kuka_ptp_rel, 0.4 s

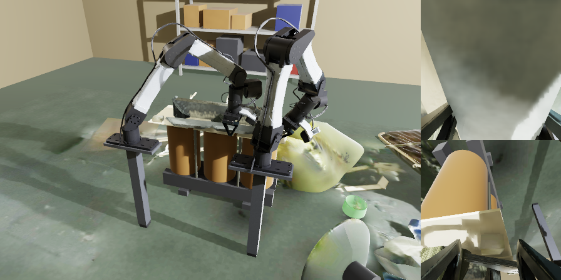R joints -29 95 48 -51 -27 73, 228 -291 450, 10 46 -88, -97 24 2, 58. L joints -57 126 93 -56 -6 33, 240 -89 436, 9 6 -99, -100 0 -9, 75. Camera -820 -340 986, 83 28 -49, 32 -95 0

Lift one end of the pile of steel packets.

R: GRIP(59.2)
L: PTP_REL {A1 0.08, A2 0.12, A3 -0.08, A4 -0.45, A5 0.08, A6 0.00}
L: GRIP(35.6)
